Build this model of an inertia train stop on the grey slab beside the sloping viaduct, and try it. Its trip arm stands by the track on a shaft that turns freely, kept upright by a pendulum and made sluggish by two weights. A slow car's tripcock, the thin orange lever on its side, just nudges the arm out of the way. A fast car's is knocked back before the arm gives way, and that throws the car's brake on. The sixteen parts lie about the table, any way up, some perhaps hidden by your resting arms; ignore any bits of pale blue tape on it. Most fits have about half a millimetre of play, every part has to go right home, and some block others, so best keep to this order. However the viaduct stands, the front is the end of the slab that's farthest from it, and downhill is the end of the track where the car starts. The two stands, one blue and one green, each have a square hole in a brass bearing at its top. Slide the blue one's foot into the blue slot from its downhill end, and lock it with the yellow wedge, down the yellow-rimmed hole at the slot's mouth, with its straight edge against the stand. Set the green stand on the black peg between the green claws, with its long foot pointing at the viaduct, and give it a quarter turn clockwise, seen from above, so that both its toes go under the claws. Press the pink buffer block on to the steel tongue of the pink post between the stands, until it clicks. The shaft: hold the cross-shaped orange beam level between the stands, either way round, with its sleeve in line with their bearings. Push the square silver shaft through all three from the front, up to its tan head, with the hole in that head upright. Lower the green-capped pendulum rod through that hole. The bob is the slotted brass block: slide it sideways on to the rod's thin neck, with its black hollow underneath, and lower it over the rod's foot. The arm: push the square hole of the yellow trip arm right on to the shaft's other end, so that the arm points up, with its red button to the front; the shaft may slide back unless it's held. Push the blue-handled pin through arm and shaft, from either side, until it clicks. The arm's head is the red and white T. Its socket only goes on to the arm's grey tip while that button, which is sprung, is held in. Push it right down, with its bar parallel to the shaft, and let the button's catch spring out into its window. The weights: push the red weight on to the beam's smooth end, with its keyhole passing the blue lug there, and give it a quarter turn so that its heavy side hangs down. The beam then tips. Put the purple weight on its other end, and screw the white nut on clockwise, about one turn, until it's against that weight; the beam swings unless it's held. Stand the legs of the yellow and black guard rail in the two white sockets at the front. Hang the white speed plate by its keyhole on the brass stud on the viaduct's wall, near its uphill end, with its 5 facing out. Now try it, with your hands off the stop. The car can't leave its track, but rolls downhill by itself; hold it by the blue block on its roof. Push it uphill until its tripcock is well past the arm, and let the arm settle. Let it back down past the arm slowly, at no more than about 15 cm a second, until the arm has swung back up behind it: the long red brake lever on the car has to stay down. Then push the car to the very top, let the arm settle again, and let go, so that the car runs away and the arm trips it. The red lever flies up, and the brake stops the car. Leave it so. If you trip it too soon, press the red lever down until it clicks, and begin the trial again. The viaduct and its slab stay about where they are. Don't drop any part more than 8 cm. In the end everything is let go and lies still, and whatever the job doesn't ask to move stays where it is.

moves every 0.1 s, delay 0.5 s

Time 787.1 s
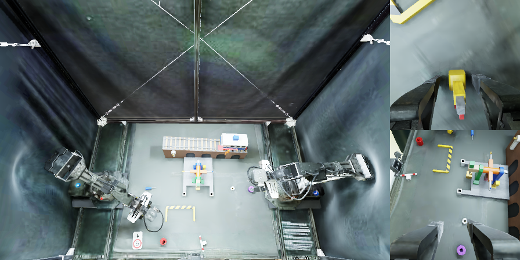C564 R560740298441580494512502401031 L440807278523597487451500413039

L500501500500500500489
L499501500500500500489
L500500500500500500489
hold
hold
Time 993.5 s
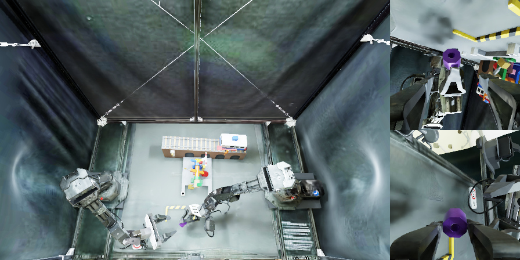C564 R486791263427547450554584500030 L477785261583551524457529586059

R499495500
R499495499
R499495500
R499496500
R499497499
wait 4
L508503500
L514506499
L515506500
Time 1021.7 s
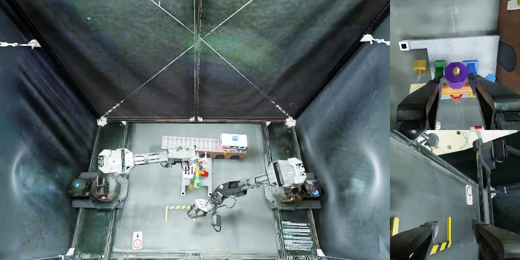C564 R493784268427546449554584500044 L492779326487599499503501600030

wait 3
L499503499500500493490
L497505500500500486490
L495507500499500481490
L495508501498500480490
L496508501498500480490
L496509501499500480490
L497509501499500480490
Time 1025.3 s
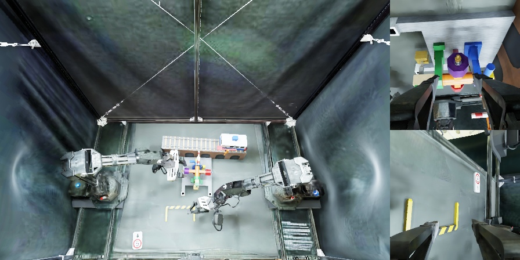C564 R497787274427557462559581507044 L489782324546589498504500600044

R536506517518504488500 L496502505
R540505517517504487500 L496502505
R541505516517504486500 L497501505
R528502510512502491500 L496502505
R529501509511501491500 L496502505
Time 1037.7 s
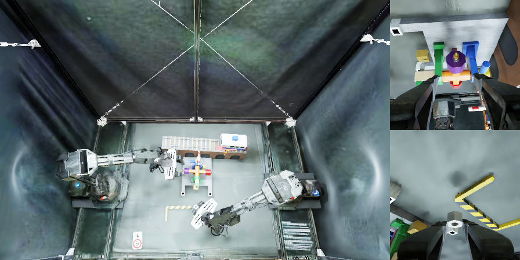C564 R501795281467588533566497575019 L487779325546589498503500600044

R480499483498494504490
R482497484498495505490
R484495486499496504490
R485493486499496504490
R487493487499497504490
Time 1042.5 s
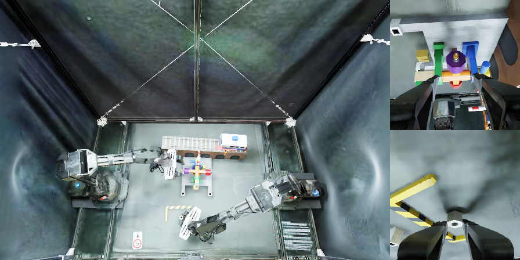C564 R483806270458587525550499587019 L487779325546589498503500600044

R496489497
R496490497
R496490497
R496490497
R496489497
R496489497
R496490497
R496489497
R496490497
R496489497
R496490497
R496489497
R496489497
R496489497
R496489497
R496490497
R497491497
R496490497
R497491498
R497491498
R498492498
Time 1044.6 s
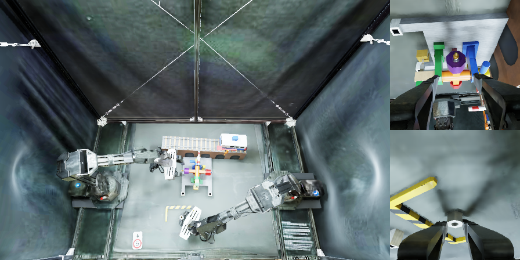C564 R484806270458587525550499587019 L487779325546589498503500600044

R497491498
R498492498
R498491498
R497491499
R498492498
R498492498
R498492498
R498491499
R498492499
R498492498
R498493499
R498492499
R498494498
R499495498
R499496499
R499496499
R499496499
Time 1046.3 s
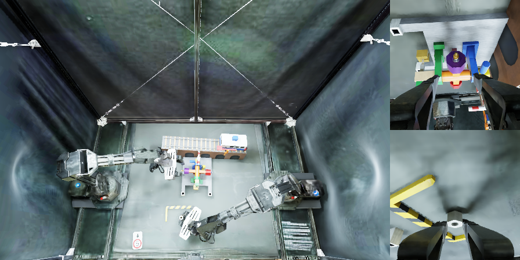C564 R483806270457587525550500587019 L487779325546589498503500600044

R499496499
R499496498
R499497499
R499498500
R499498499
R499498499
R499498499
R499498499
R499498499
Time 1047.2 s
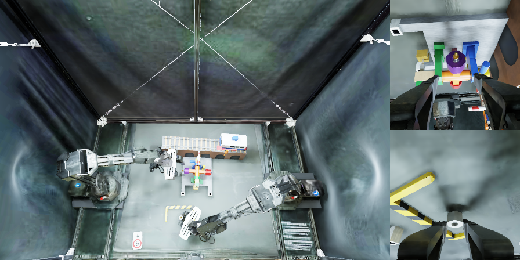C564 R483805270456587525550501587019 L487779325546589498503500600044

R499498499
R499498500
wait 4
R498501498500500499490
R497503495
R497506496501499498490
R500512497501499497490
R502517498501499497490
R503516498
R503514499
R503512499
R503512499
R503512499
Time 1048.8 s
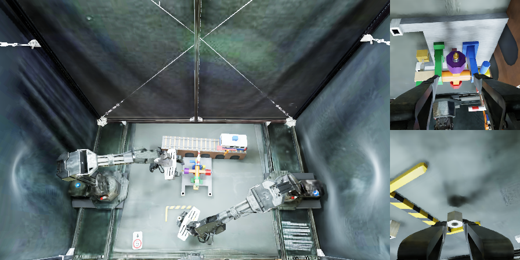C564 R481803269456586524550502587019 L487779325546589498503500600044

R503512499
R503512499
R502509498
R502505498
R501502499
R501502500
R501502501
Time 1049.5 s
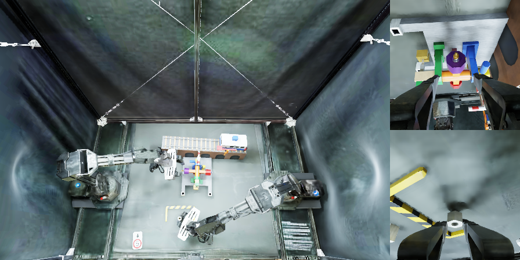C564 R481805269456587524550501587019 L487779325546589498503500600044

R501502501
R501502501
R501502501
R501502501
R501502501
R501503501
R501502501
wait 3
R500501501500500500516
R500501501500500500516
R501501501500500500511
R501502501
R501501501
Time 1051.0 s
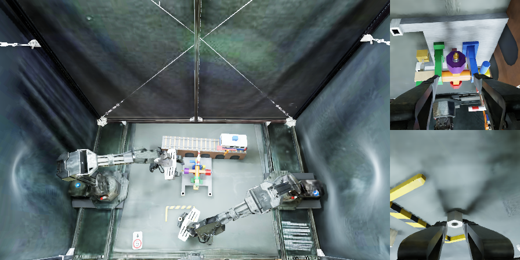C564 R482806268457587524549500587019 L487779325546589498503500600044

R501501501
R505494499
R508487497
R511479494
R511470492
R507475494
R503483496
R501490499
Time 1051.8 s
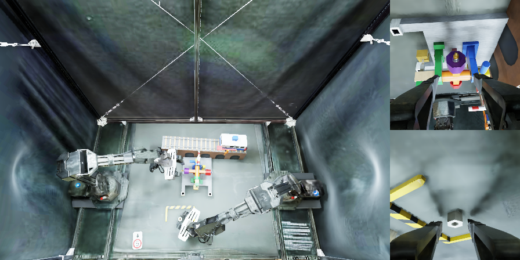C564 R482806268457587524549500587033 L487779325546589498503500600044

R500490499
R500490499
R500490499
R500490499
R500492499
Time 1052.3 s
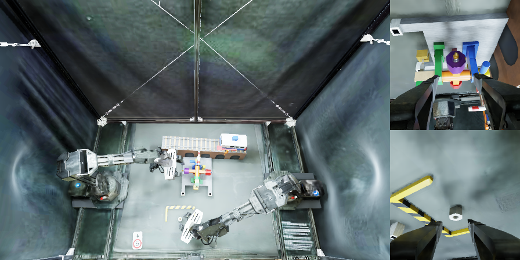C564 R485801266458587525549499587033 L487779325546589498503500600044

R501494499
R501494499
R500494499
R500494499
R500494499
R500494499
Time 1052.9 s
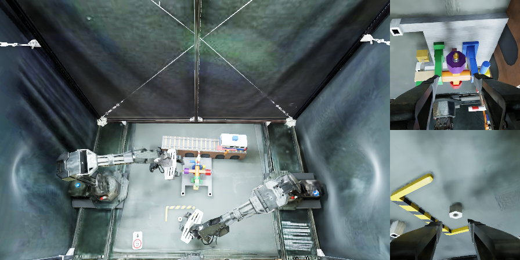C564 R485800266458587525549499587033 L487779325546589498503500600044

R500494499
R500496499
R501497499
R501497499
R501497499
R500496499
R500496499
R500498499
R500497499
R500497500
hold
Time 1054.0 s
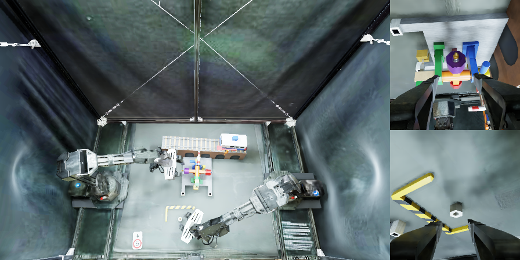C564 R486800266457587524549500587033 L487779325546589498503500600044

hold
hold
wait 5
R509490500498506500500 L499495491502508502500
R518479501495511501500 L498490481503514504500
R525474503492515501500 L501490473505519505500
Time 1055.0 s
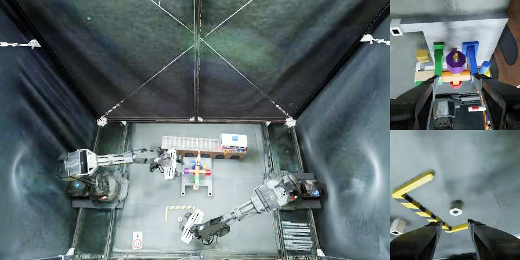C564 R486799266457587524549500587033 L487779325546589498503500600044

R528475507490518501500 L505491467506522504500
R528479509490519501500 L506495466506523504500
R527482510490520501500 L506500466506523505500
R526484511490520502500 L505502467506523505500
R526485512490521502500 L504503467506523505500
R525485513489521502500 L503504466506523505500
R525487514489521501500 L502505466505523505500
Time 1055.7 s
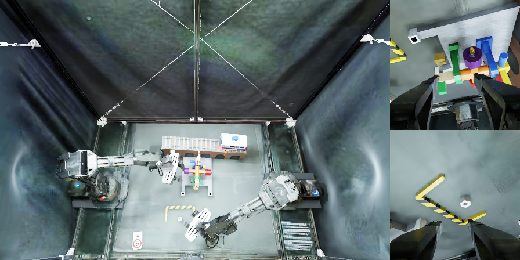C564 R493791268460588524562508578033 L486778318539592494522497598044

R524487515490521501500 L502505466505523505500
R524488515490521501500 L501506467506523505500
R523488514490521501500 L500506467506523505500
R523489514490521502500 L499507467506524505500
R523489514490521502500 L498508467505524504500
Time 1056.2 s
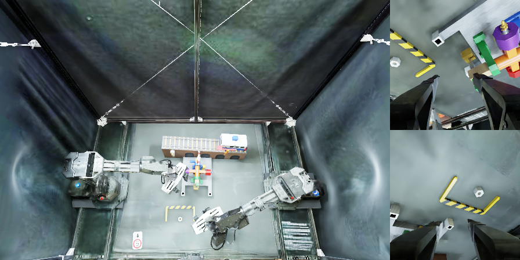C564 R506781271463591520583522551033 L487780304527596490557492582044

R522490513490521501500 L497508468505523504500
R521490513489521501500 L496509468505523504500
R522491513489521501500 L496510468506523504500
R521491513489521502500 L495511468506523504500
R521491512490521501500 L494512468505524504500
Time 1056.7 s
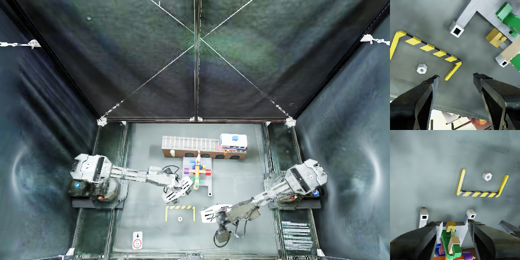C564 R517773277465592516593532519033 L486784290515598491582493557044

R520491512490521502500 L492519469505523504500
R519491512489520501500 L492524471505522504500
R512497508493514500500 L495517480503515502500
R512497508493514500500 L499506489501508500500
R515496509491517501500 L502499495500503499500
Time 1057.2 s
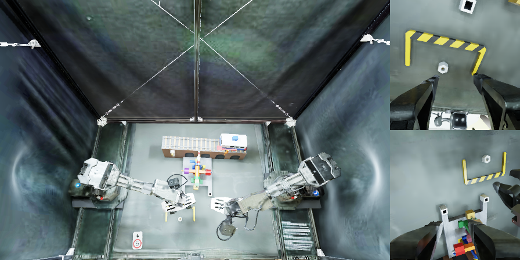C564 R527765281465593510592537485033 L484789278504600495597498526044

R518493510489520502500 L503497497
R518491511488521502500 L503496497
R518492510488520502500 L503497497
R517492510488520502500 L502497498
R517492510488520502500 L502497498
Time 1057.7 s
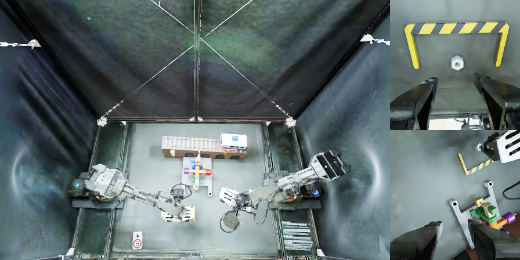C564 R534759285463593506584536459033 L481797269497600499600503504044

R516492510488520502500 L502497498
R516493509488519502500 L502497498
R516493509488519502500 L502497498
R515493509488519503500 L502497498
R515493509487519503500 L502497498
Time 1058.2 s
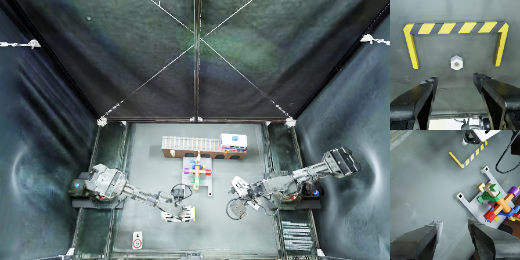C564 R544752290457590500565531431033 L481797269498600499600503504044

R508499506492513500500 L502497498
R506499506492511500500 L501497498
R506499505492511500500 L501497499
R506498506492512501500 L501498499
R502503504495509499500 L501498499
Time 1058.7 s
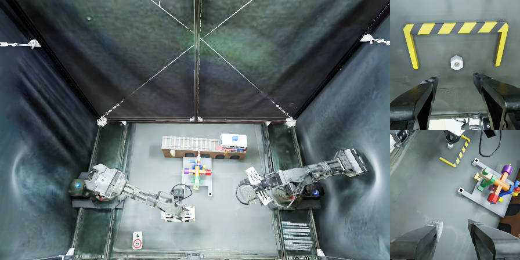C564 R553745294449586496541520411033 L481797269498600499600502503044

R500504503496507498500 L501498499
R500504503496507498500 L501498499
R500503503495507498500 L501498499
R501503503495507498500 L501498499
R500503504495508498500 L500498499
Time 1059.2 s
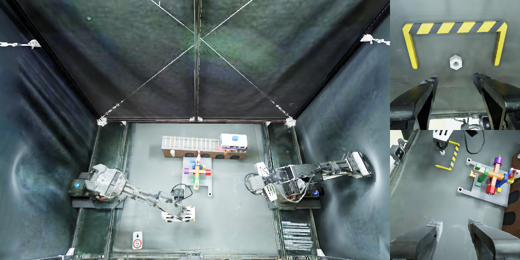C564 R558741296443582494525511404033 L481797269498600499600502503044

R500503503495507499500
R498505502497505498500
R495507501498503497500
R493508501499502496500
R493509501499502496500
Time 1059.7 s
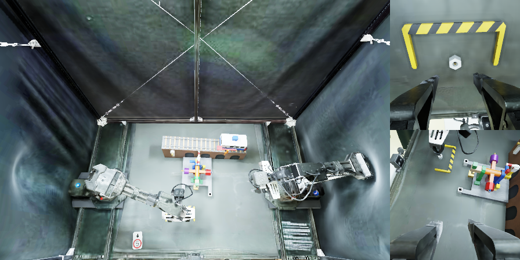C564 R561739297440580493518505402033 L482797269498600499600502503044

R493508501499502496500
R493508501500502496500
R493508501500502496500
R493508501500502496500
R493508500499501496500
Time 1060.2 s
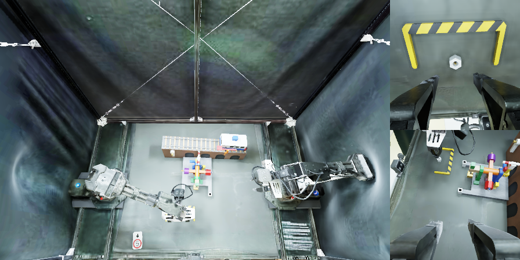C564 R562738298438578493514502401033 L482797269498600499600502503044

R493508499499501496500
R493508500499501496500
R494508500500501496500
R493508501500501496500
R493508501500501496500
R493508501500501496500 L501509499500499499500
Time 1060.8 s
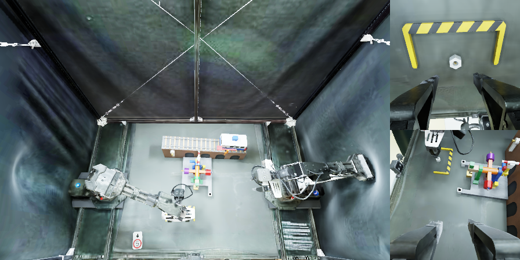C564 R562738298438578494513502401033 L482797269498600499600502503044

R493508500500501496500 L501516499
R493508500500501496500 L499520500501498500500
R493508501500501496500 L495523502501498502500
R493508500500501496500 L494523502501498503500
R493508500500501496500 L494521503501499503500
R493508500500501496500 L494520503502499504500
R493508500500501496500 L494517503501499503500
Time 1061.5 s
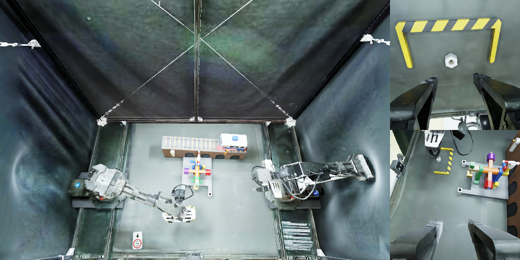C564 R562738298438578493513502401033 L483797268501600498600499502044

R493508500499501496500 L494516503501499503500
R493508500500501496500 L494517503501499503500
R493508500500501496500 L493518503501499503500
R493508501500501496500 L493516504501499503500
R493508500499501496500 L493512504501499503500
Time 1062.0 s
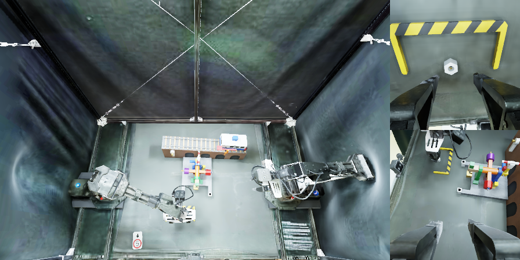C564 R562738298438578494513502401033 L483802268502600499600498503044

R493508500500501496500 L493510503501499503500
R493508500500501496500 L493510504501499503500
R493508501500501496500 L493510503501499503500
R493508500500501496500 L494510503501499503500
R493508500500501496500 L493510503501499503500
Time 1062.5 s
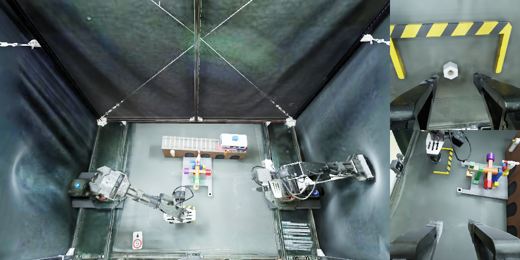C564 R562738298438578494513502401033 L484805268502600498600498503044

R493508500500501496500 L494510503501499503500
R493508500499501496500 L493510503501499503500
R493508500499501496500 L494509503501499503500
R493508500499501496500 L494509503501499503500
R493508501500501496500 L494509503501499503500
R493508500500501496500 L494509503501499503500
R493508500500502496500 L494509503501499503500
R493508501500502496500 L494509503501499503500
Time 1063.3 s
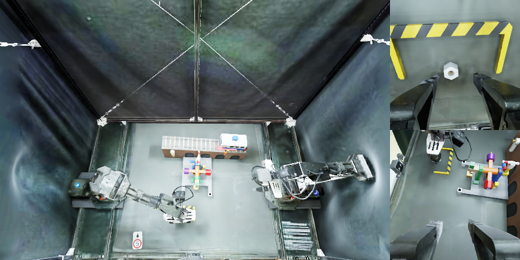C564 R562738298438578493513502401033 L484805268502600498600498503044

R493508500500501496500 L494509503501499503500
R493508499500500496500 L494509503501499503500
R493508499500500496500 L494509503501499503500
R493508500500501496500 L493511504501499503500
R493508500500501496500 L493511504
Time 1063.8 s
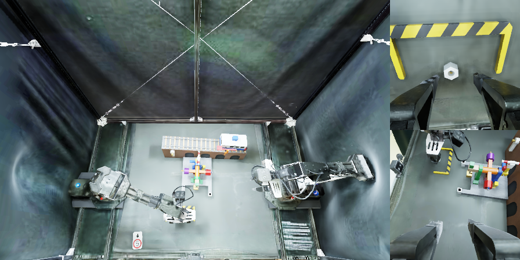C564 R562738298438578494512502401033 L484805268502600498600498503044

R493508499500501496500 L494510504
R493508499500500496500 L495509504
R493508499499501496500 L496507503
R493508499499501496500 L497506502
R493508500500501496500 L497505502
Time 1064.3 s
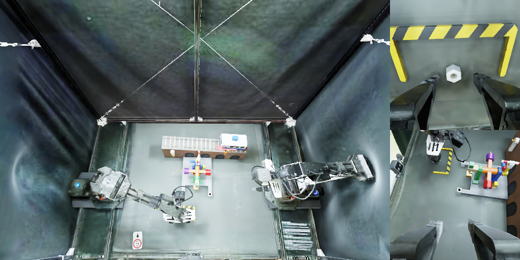C564 R562738298438578494512502401033 L482807269500600499600500504044

R493508500500501496500 L497504502
R493508500500501496500 L497504502
R493508499500500496500 L498503502
R493508500500501496500 L498503502
R493508499499501496500 L498503502
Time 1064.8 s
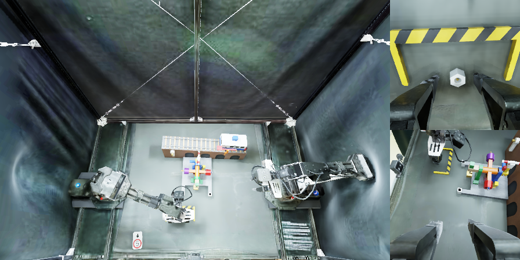C564 R562738298438579494512502401033 L481809269500600499600500504044

R493507500500501496500 L498503501
R493507500500501496500 L498503502
R493508500500501496500 L498503502
R493507499500500496500 L499503502
R493508500500501496500 L499503502
R493507499499501496500 L498503502
R493508499500500496500 L498502501
R493508500500501496500 L499501500
R493508500500501496500
R493507500500501496500
R493507500500501496500
R493507499500500496500
R493507499499500496500
R493507499499501496500
R493507500500501496500
R493507501500501496500
R493507501500502496500
R492507501500501497500
R493507500500501497500
R493507500499501496500
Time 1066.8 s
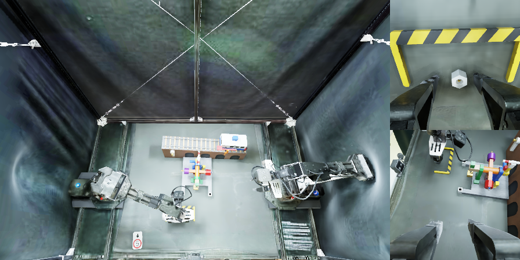C564 R563738298439579493513502401033 L481809269499600499600501504044

R493507500499501496500
R493508500500501496500
R493508501500501496500
R493508501500501496500
R493508501500501496500
R493508500500501496500 L502498500
R492507500500501496500 L502496500
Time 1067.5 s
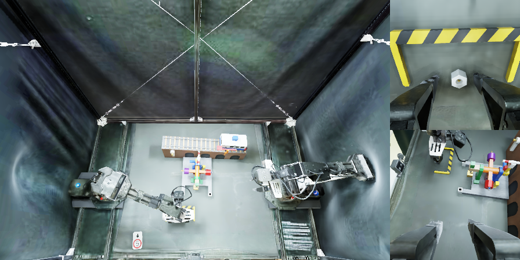C564 R563738298439579493513502401033 L481809269499600499600501504044

R493508501500501496500 L502497500500500500464
R493508500500501496500 L501499500500500500464
R493508500500501496500 L501499500500500500478
R493508500500501496500 L500500500500500500490
R493508500500501496500 L500500500500500500490
R493508500499501496500 L501500500500500499490
R493508500499501496500
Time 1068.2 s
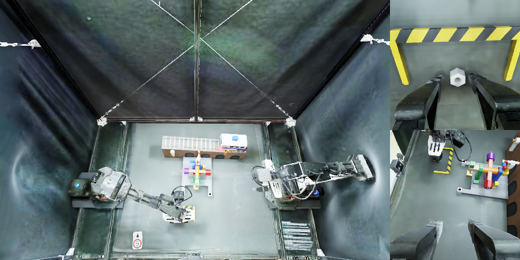C564 R563738298439579494513502401033 L481808269499600499600501504025

R493508500499501496500
R493508500500501496500
R493508500500501496500
R493508501500501496500
R492507500500501496500
R492507500500501496500
R493507501500501496500 L498500501
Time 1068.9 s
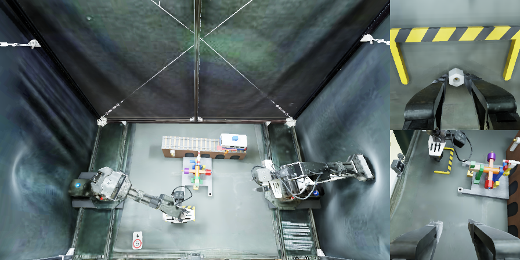C564 R563738298439579493513501401033 L482808269499600499600501504019

R493507500500501496500
R493507500500501496500
R493507500500501497500
R493507500499501497500
R493507500499501496500
R492507499499501496500
R492507500500502496500
R492507500500502496500
R493507500500501497500
R493507500500501497500
R492507500500501496500
R492507499500500496500 L500487503500502498490
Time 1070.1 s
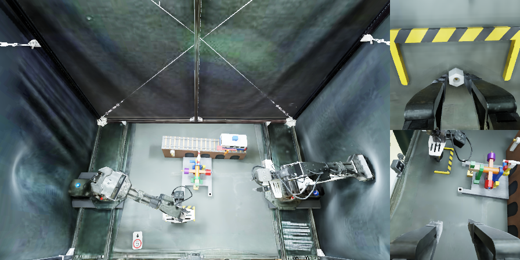C564 R563738298439579493513502401033 L482808269499600499600501504019

R493507499499500496500 L501475506500503496490
R493507499500501496500 L501475515500508490490
R493507500500501496500 L502482524501511485490
R492507500500501496500 L503489530502512483490
R492507500500501496500 L503492531502512482490
R492507500500501496500 L503494530503512482490
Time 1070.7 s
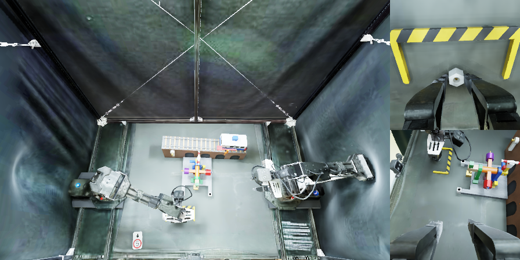C564 R563738298438579494512502401033 L482806269501600499600499503019

R493507500499501497500 L503495530503513482490
R493507500499501497500 L501496528504513482490
R492507500500501496500 L501497529505513482490
R492507500500501496500 L500497527506513482490
R492507501500501496500 L499497527506513483490
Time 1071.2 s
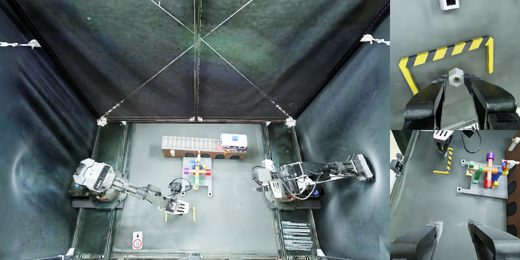C564 R563738298439579494512502401033 L481799279523597499596477486019

R493506500500501496500 L499498527507513483490
R493506500500501497500 L499498528508512483490
R492506500500501497500 L499498527508511482490
R492507500500501496500 L498498526509511483490
R492507500500501496500 L497498525510511483490
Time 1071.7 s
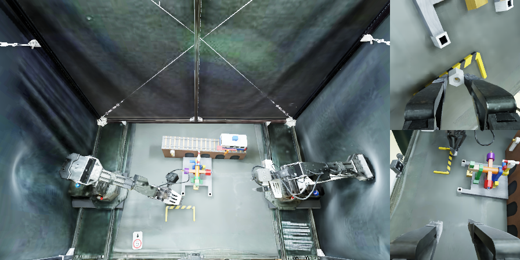C564 R563738298438579494512502401033 L481796289546589498583456467019

R492506499499501497500 L495498524510511483490
R492506499499501497500 L495498525510509483490
R492507500500501496500 L496497526510509482490
R492507500500501496500 L496496525511508482490
R492507500500501496500 L495498525511507483490
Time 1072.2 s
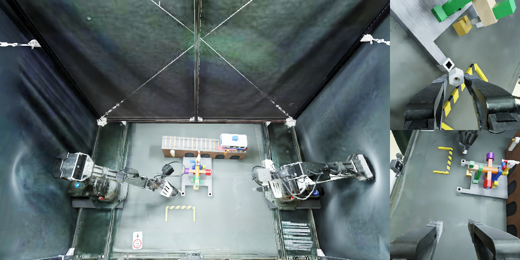C564 R563738298439579494512502401033 L480794302570572497558440445019

R493506500500501496500 L495498524511505483490
R493506500499501497500 L496496525510504482490
R492506499499501497500 L497495524509503483490
R492507500500501496500 L498496522507501485490
R492507500500501496500 L498498517506500488490
